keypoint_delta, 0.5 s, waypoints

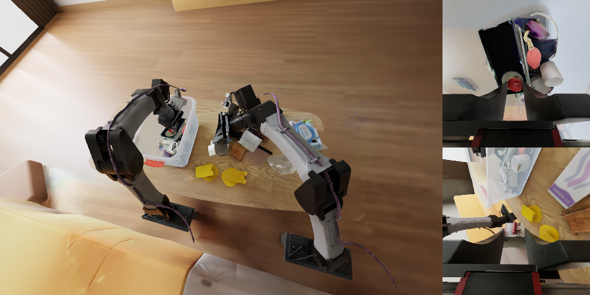R -71 541 281, -80 60 4, 59 78 21, 44. L -319 621 410, -3 97 23, 87 14 -47, 34. Camera 728, -10 90 42, 99 11 0

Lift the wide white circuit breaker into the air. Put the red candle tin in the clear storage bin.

R483476512522521544468456512 L498501502466496516525505483
